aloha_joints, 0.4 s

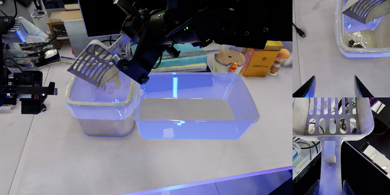R joints 40 94 79 -9 0 -124, 394 29 270, 67 59 -44, -9 65 75, 21. L joints -31 57 62 -53 -17 -16, 261 209 238, 67 -8 -74, -12 -99 0, 45. Camera 4 18 473, 70 -4 -71, -8 -100 -2
[-0.542, 0.987, 1.074, -0.917, -0.294, -0.281, 0.51, 0.698, 1.634, 1.376, -0.163, -0.001, -2.172, 0.24]

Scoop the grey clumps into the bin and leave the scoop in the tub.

[-0.542, 0.987, 1.074, -0.917, -0.294, -0.281, 0.51, 0.703, 1.630, 1.365, -0.128, 0.031, -2.203, 0.00]
